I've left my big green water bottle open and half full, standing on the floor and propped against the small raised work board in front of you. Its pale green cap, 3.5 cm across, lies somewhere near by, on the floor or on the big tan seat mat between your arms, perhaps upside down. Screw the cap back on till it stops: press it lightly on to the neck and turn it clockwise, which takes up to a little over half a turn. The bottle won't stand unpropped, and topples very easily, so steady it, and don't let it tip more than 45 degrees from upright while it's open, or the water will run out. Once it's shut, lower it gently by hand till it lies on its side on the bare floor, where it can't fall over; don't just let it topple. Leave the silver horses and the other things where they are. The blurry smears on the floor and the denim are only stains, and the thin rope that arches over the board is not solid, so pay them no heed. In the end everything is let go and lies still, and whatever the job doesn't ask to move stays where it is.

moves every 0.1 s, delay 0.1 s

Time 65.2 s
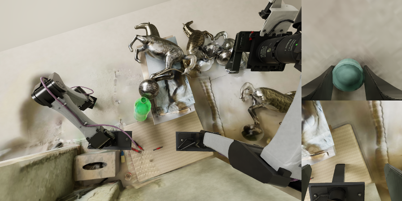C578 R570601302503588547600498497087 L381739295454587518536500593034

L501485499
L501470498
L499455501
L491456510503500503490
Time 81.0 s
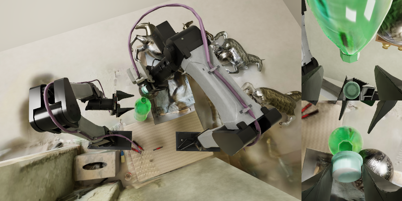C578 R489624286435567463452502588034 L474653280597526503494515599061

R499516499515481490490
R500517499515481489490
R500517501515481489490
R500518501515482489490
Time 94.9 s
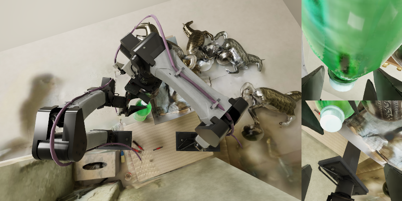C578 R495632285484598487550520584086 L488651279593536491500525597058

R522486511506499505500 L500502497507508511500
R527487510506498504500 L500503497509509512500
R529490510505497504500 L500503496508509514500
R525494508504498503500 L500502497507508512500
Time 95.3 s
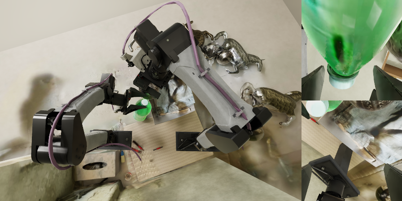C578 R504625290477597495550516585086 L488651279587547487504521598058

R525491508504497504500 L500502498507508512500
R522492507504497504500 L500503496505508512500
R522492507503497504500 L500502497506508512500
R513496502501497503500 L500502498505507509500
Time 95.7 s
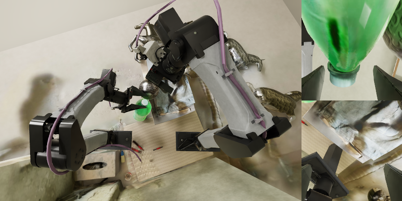C578 R512621294474597502550511586086 L488650280581556484507518598058

R509498501500497504500 L499503497504506508500
R508498501500497504500 L500503497504506507500
R508497501500498504500 L500502497504505506500
R506497499500498504500 L500501497504505506500
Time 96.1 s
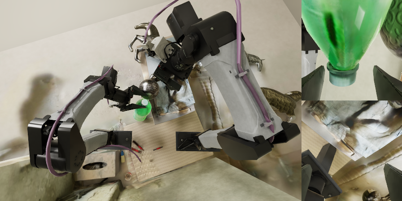C578 R518619297472596505549509587086 L488651280576563483510515598058

R504498499500498504500 L500500497503505505500
R504498499500498504500 L501500497503505505500
R503498499499498504500 L501501497503504504500
R503499499499498503500 L500501497502504504500
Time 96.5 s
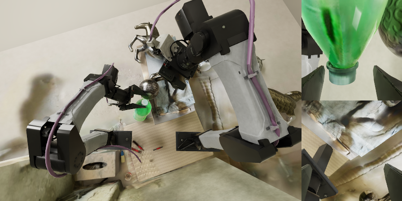C578 R521618298470595508548508587086 L488651280573566482512514598058

R501499500499499503500 L500500497502504504500
R499499499499499503500 L501500498502504503500
R497499498499499503500 L501501497502503502500
R496499498499499503500 L501501497501503501500
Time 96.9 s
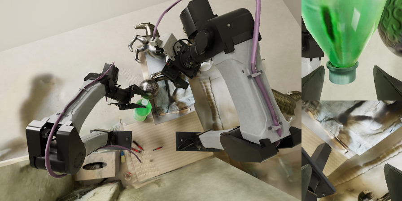C578 R522618298470595507547508588086 L488650280570569481513513598058

R496499498499499503500 L501501497
R496499498499499503500
R496499498499500503500
R496499498
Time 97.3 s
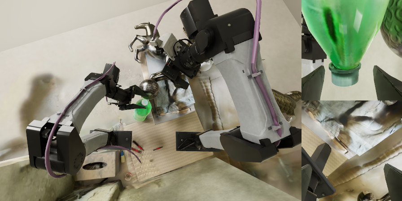C578 R522618298469595507547509588086 L488651279570569481515513598058

R497499498
hold
hold
hold
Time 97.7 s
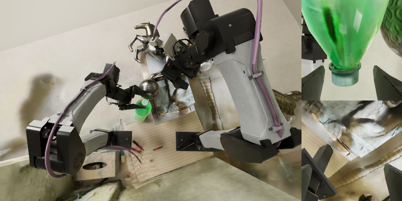C578 R521617297467594507546510588086 L488651279569569480515512598058

hold
L501500498501500501500
L502500497502500501500
L502500497502500501460
L500501498501499501460
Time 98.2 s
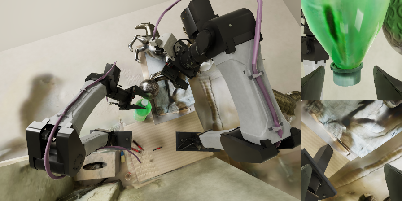C578 R521617297467594507546510588086 L488650278569570480517511598048

L499503498499498501461
L499503499499498501466
L499503499499498501466
L499503499499498500466
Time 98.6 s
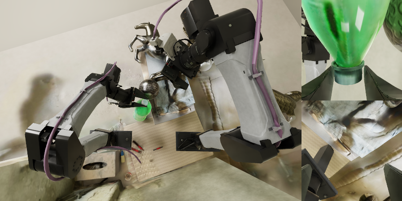C578 R521617297467594507547510588086 L489650278569570481517510598035

L492503499499498501490
L485503500
L471502502500500503490
L461501502501502504490
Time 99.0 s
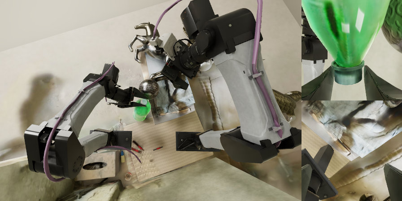C578 R521617297467594507547510588086 L486650279569570482514511598035

L468502504503504504490
L467504505504506504490
L462504505504506505490
L455505507505506506490
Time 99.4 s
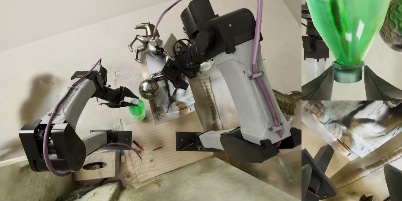C578 R521617297467594507547510588086 L476649279568571482513513598035

L452507506506507506490
L451508506506508506490
L451509505506508506490
L451511505507509507490
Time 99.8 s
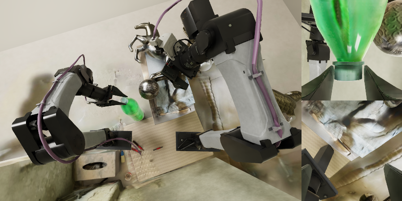C578 R521617297467594506547510588086 L460650281565574483511512599035

L450512504507509507490
L451513504506509507490
L451515503506509506490
L451516503506508506490
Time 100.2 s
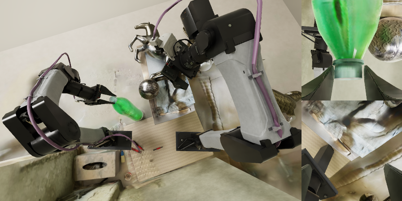C578 R521617297467594506547510588086 L448653283560578485512510599035

L452517502505508505490
L453519502505508505490
L453521503505507505490
L455521502505507505490
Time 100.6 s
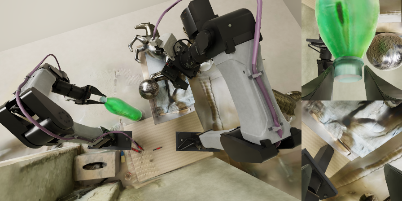C578 R521617297467594506547510588086 L434657283557581485514508599035

L456522502505506505490
L456524502505506504490
L458524503504505504490
L459526503504505504490
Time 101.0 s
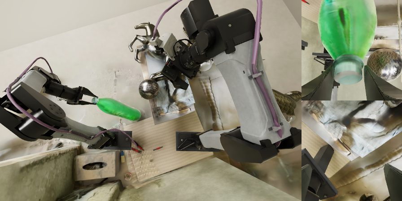C578 R521617297467594506547510588086 L419665284551585487516506599035

L460527502504504504490
L462527502504503503490
L463529501504503503490
L464530501504503502490
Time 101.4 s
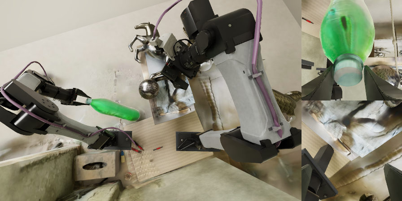C578 R521617297467594506547510588086 L408673285546588489517504599035

L467529501504502502490
L468530501504502502490
L469531500504501502490
L471530500504501502490
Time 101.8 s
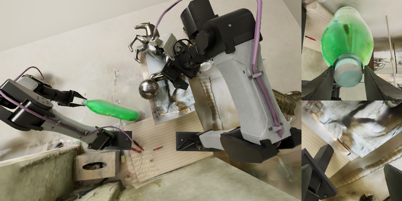C578 R521617297467594506547510588086 L397683285542590492517501599035

L472532500504501502490
L472534500504501502490
L474534500504501501490
L476535498504500501490
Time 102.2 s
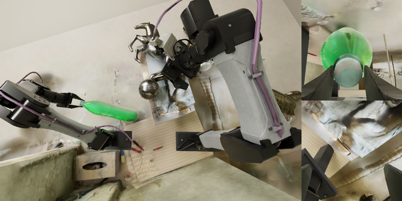C578 R521617297467594506547510588086 L387695285537593495516499599035

L477537498504500502490
L479535499504500502490
L481537499503499501490
L482539499504498501490
